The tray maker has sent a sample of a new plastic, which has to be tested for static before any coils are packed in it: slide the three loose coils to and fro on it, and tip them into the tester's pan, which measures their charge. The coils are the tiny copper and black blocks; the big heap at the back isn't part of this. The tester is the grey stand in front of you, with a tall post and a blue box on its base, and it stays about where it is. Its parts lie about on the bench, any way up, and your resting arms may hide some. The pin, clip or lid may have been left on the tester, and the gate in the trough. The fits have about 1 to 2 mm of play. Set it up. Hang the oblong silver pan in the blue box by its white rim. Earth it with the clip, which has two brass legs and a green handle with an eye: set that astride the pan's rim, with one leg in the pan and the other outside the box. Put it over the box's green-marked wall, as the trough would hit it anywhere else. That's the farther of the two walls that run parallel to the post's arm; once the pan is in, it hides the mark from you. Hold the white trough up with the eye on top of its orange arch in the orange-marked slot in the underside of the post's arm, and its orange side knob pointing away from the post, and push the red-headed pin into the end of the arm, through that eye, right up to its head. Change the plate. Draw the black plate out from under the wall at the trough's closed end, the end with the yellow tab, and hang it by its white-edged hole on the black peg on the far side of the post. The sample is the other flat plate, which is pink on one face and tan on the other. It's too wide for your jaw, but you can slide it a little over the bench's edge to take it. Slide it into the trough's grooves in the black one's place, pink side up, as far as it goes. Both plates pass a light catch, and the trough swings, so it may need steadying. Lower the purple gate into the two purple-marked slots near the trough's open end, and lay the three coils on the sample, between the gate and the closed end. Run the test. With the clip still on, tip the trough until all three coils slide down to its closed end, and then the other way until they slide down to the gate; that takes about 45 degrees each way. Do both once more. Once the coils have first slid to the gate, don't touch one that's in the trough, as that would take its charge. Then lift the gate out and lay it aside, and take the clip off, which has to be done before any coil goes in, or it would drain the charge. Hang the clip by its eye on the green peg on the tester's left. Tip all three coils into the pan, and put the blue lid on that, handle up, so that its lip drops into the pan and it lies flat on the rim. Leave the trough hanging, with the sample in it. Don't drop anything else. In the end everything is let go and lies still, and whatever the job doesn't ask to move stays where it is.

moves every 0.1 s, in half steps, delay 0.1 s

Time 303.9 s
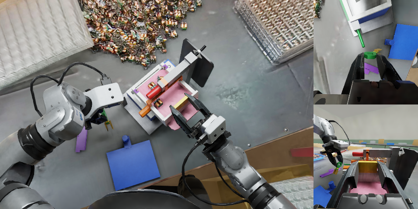C574 R508645290431485571572497569040e564638221 L461663287525597508535499406027e428622249

L494496509506496501490
L494496509506496501490
L493496512506498501490
L493496512
L492498510
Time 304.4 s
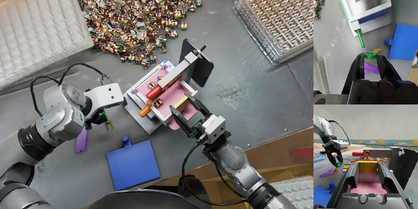C574 R508645290431485571572497569040e564638221 L461663287525597508535499406027e428622249

L492498510504496502490
L492496510504496502490
L492498510504496502490
L494498509504496502490
L492496510504496502490
L494496509504496502490
L494496509504496502490
L492498510504496502490
L494498509504496502490
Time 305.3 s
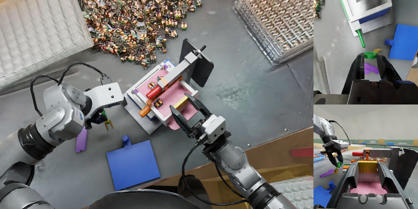C574 R508645290431485571572497569040e564638221 L461663288525597508535499406027e428622249

L494496509506496501490
L494496509506498501490
L494496509
L492496510
L492496510504496502490
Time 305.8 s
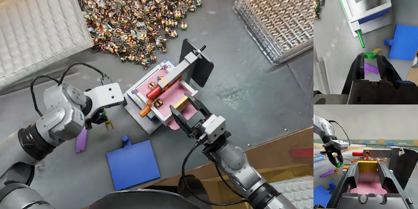C574 R508645290431485571572497569040e564638221 L461663288525597508535499406027e428622249

L491498508504496502490
L494498513502494503490
L498498516502496503490
L499498517500494504490
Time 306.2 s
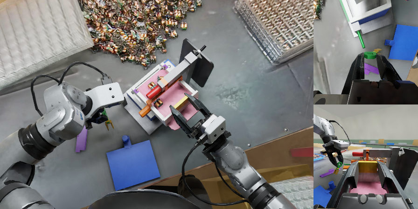C574 R508645290431485571572497569040e564638221 L461663288525597508535499406027e428622250

L500498514500496504490
L500498514500496504490
L500498514500496504490
L497498514500496504490
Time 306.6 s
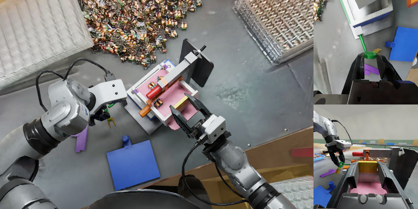C574 R508645290431485571572497569040e564638221 L462663289523597507535498406027e430621252

L495498510502496503490
L494498509
L494498509
L494498509
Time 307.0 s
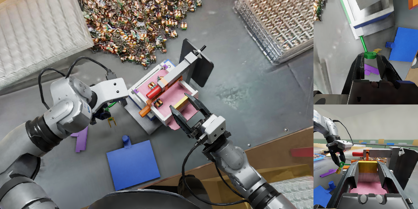C574 R508645290431485571572497569040e564638221 L463663290522597506536498407027e431621253

L494498509
L494498509
L494498509
L494498509
L494498509
L495498508
L498498504
hold
